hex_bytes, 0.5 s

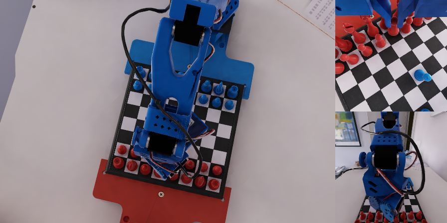R -1 666 82, 0 100 -1, -68 1 73, 5. Camera 701, 0 97 23, 100 0 0

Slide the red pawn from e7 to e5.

7828548207D77C6927FE0
